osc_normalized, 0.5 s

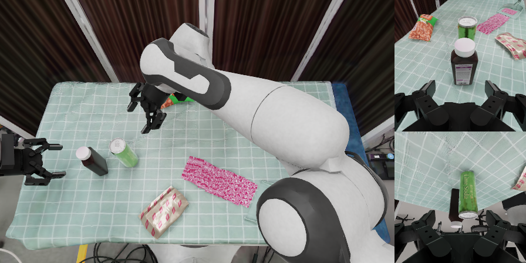R 535 215 185, -45 55 -70, -75 -66 -3, 85. L 395 440 136, 34 -67 -66, -89 -45 -1, 85. Camera 205 -50 869, 41 10 -90, 13 -99 -5

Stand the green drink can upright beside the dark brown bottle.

[0.002, 0.001, -0.006, 0.002, -0.003, -0.011, -1.00, 0.000, 0.000, 0.000, 0.000, 0.000, 0.000, -1.00]
